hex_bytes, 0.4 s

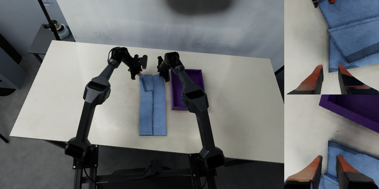R 137 914 625, -15 96 23, 28 27 -92, 25. L 8 911 629, 43 90 8, -12 14 -98, 25. Camera 952, 2 89 46, 100 -2 0

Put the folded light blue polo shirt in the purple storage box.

80A82788D80F7F57FEC397AB80B8957ED818801C1C
